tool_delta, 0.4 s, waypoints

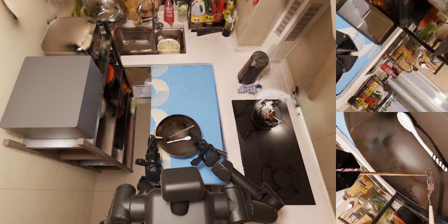R 128 1161 380, -43 39 81, -72 -69 -6, 5. L -114 1174 339, -8 6 99, 76 -64 10, 9. Camera 1350, -1 92 40, 100 1 0

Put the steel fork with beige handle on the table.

R492496498501499499495 L512499500501500501491
